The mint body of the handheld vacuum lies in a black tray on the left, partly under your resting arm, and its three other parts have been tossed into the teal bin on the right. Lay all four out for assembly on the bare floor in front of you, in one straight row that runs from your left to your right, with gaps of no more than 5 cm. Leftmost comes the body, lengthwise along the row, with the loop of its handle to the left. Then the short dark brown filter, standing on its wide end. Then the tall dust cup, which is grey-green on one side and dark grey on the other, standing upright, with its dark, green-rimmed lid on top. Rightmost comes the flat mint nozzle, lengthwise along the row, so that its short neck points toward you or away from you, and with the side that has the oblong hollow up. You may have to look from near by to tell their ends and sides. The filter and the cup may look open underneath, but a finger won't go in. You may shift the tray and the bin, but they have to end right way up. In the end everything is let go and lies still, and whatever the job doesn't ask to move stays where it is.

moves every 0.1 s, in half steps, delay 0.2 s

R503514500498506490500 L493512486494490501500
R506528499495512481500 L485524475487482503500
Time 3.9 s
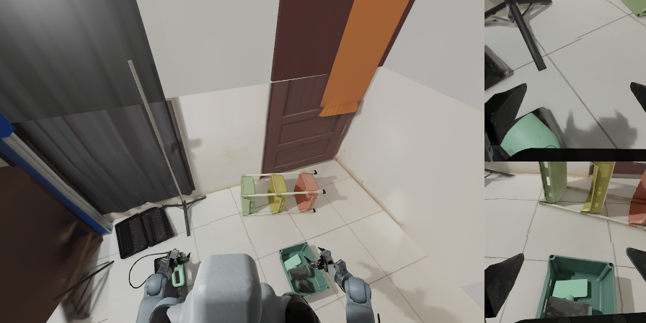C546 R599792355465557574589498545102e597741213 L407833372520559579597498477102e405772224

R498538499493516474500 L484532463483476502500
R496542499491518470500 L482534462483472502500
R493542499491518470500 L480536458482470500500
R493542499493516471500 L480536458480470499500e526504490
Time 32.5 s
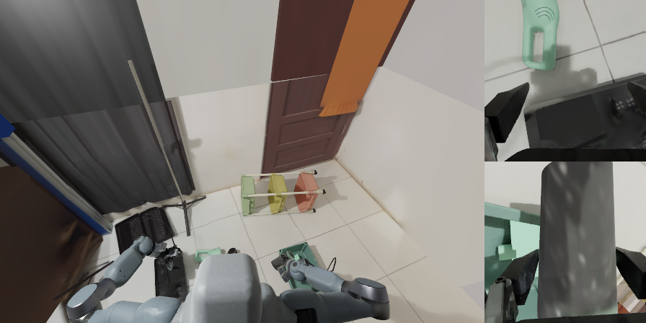C546 R568856363494588548437459566073e627731285 L405839357551586503505500400097e356728278

R440502510512490489490
R444504508510490488490
R445502522518488478490
R442504514513490487490e467562499
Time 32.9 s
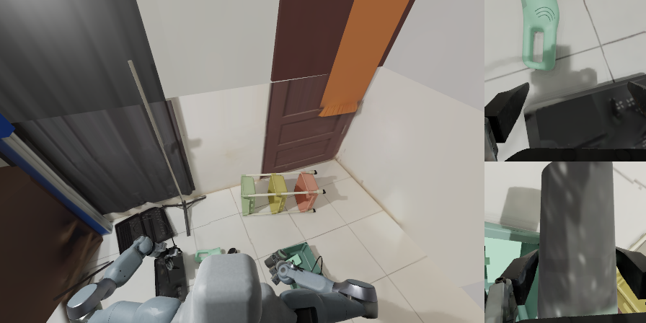C546 R561856367503582557427463558073e622742287 L405839357551586503505500400097e356728278

R448506509511490486490e464564491
R451506519516488477490
R448506509511492486490
R450510511511492486490e455556494
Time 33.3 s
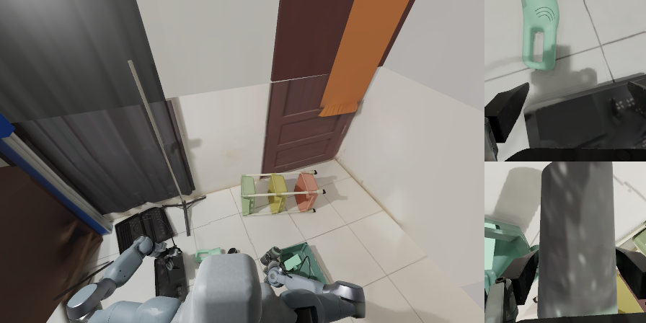C546 R549855371507574566418467546073e615754288 L405839357551586503505500400097e356728278

R447508524518488478490e442568489
R451512509511492486490
R458518507510492485490
R448516519516488477490
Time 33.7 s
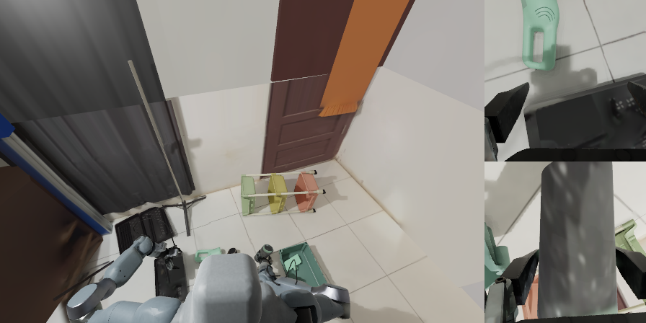C546 R538856374510567574412472538073e605766288 L405839357551586503505500400097e356728278

R449514512513490485490e446548484
R453518513513490485490e445548476
R455520517515490479490
R456518510511490483490
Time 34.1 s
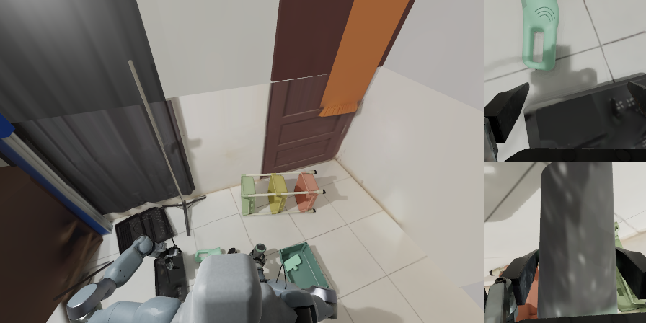C546 R530858378513556582406480528073e594774289 L405839357551586503505500400097e356728278

R456518513511490483490
R455516520516490480490e437534492
R449514515513490485490e440532487
R468522505509494486490
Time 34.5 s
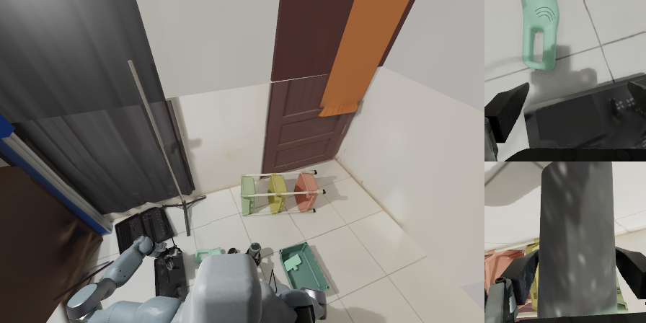C546 R519860383512545588402490519073e584781288 L405839357551586503505500400097e356728278

R477518509509494486490
R472514508508494491490
R478510508506496492490
R489506504504498495490e479510488
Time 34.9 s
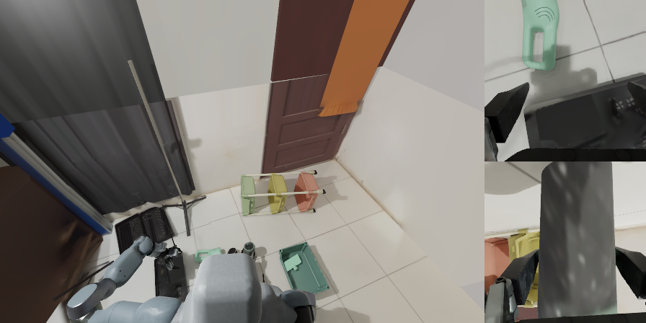C546 R513863384512539591401497514073e575785287 L405839357551586503505500400097e356728278

R492508501503498497490e483508483
R497514500
R493516499501498496490
R493512502
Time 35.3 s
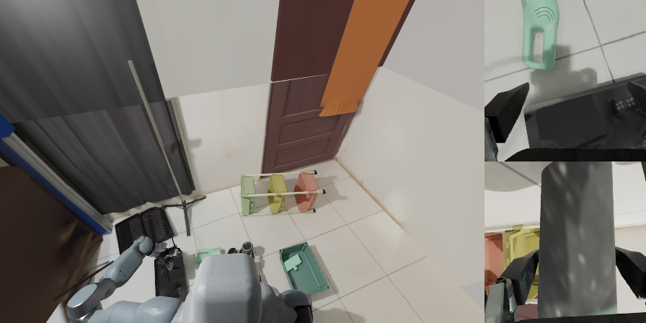C546 R511865385512537592401500513073e571786287 L405839357551586503505500400097e356728278

R493508502
R494508501
R496508499e489506485
R496506499e491504485
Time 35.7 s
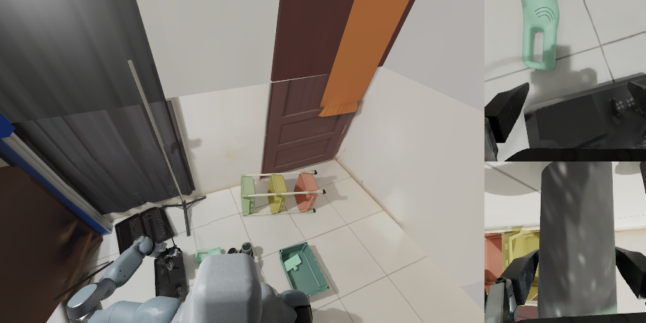C546 R510867385512537592401501513073e569787286 L405839357551586503505500400097e356728278

R500506497
hold
hold
hold
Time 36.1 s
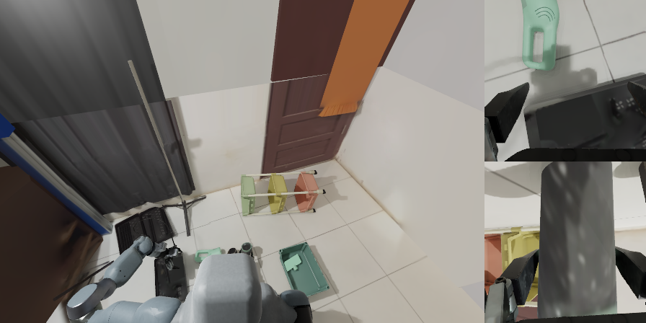C546 R510868385512536592401501513073e568788285 L405839357551586503505500400097e356728278

hold
hold
R498500499503498500517
R498498499502500501517
R501500498500500500515
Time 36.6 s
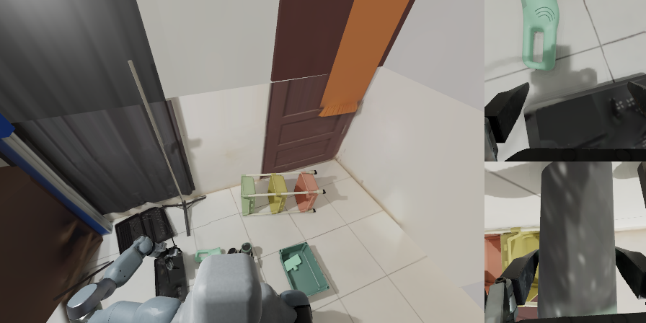C546 R510867385512536593401501512074e568788285 L405839357551586503505500400097e356728278

R500500497500500500505
hold
hold
R499484476
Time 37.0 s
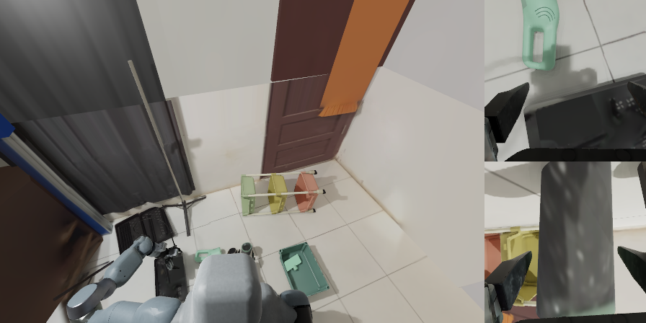C546 R510867385512536593401501512088e569787284 L405839357551586503505500400097e356728278

R497470453
R513470440494496501500
R530472442490492500500
R529482464493494499500
R533490475493492499500
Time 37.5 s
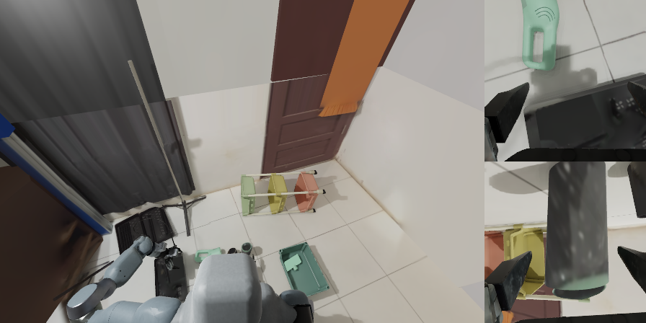C546 R513862375510538592401502510088e576785280 L405839357551586503505500400097e356728278

R549496478490490500500e569466479
R574498476487490497500e584456476
R570496477486488499500
R568494481487488500500
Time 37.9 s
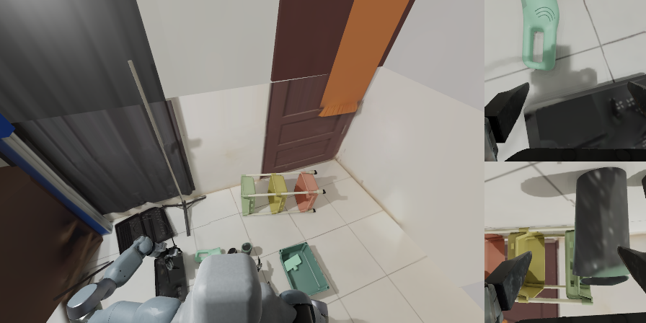C546 R523862370505545589400504503088e590778277 L405839357551586503505500400097e356728278

R571496480488488498500
R544496487491492498500
R547498487491492498500
R552496483490490500500
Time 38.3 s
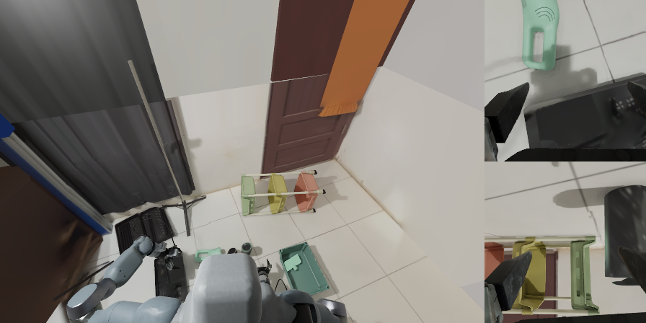C546 R536862366499552585400506495088e605768276 L405839357551586503505500400097e356728278

R579500479488490495500
R547498487491492498500
R544496487491492498500
R554498482488490498500
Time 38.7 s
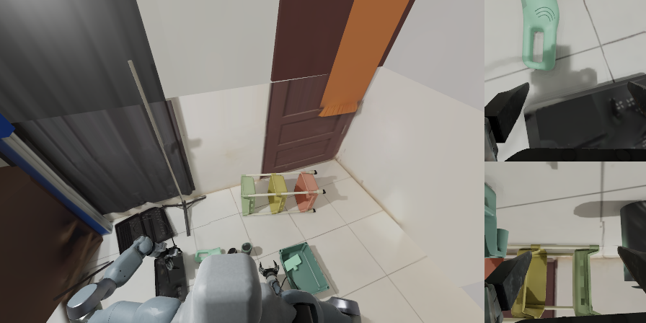C546 R547862363494559581401506488088e614757276 L405839357551586503505500400097e356728278

R576500480488488495500
R549498488491492498500e526456490
R549498488491494498500e523458491
R555498483490490500500
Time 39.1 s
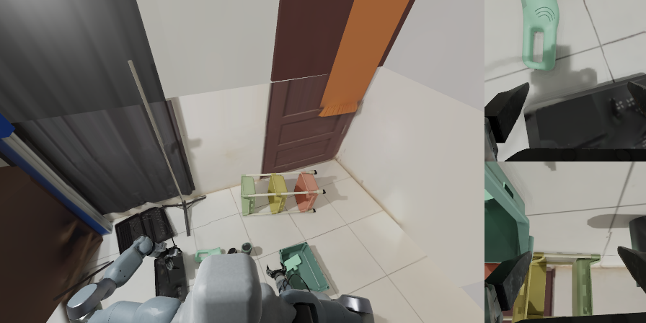C546 R558862359490565575402507481088e621746276 L405839357551586503505500400097e356728278

R581500481488488495500
R553500489493494496500
R553500489493494496500
R559502481488490498500
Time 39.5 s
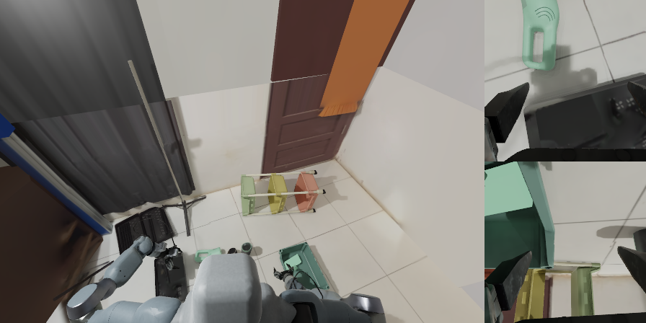C546 R569862356486570570403506474088e626736275 L405839357551586503505500400097e356728278

R583500480487488494500
R556500489491492495500
R554500490493492496500
R560500484488490498500
